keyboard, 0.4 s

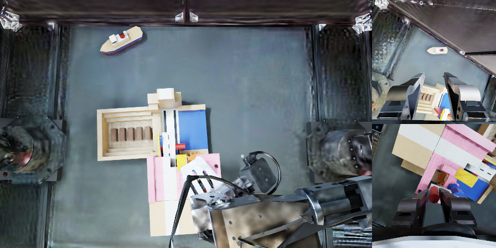R 39 476 -88, -1 100 0, -50 0 87, 16. L -358 304 199, 25 86 44, 82 -43 38, 32. Camera 699, 0 99 12, 100 0 0

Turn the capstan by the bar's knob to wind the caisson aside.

R> d8 f1 w3 x16
